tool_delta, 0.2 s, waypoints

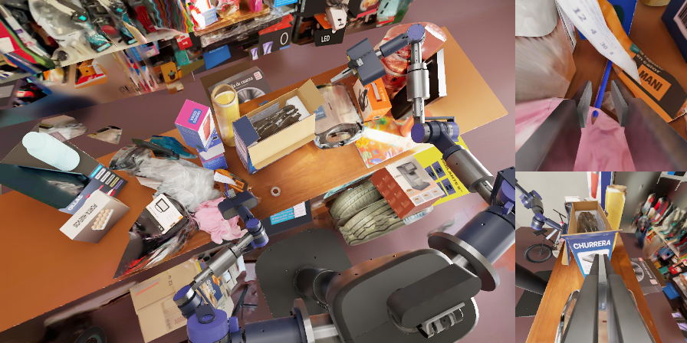R 297 1060 689, -82 49 -29, -34 0 94, 0. L -138 1437 331, -39 72 57, 88 11 46, 24. Camera 1472, 0 96 29, 100 0 0

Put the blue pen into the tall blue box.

R500500500500500500500 L501500502500500499500
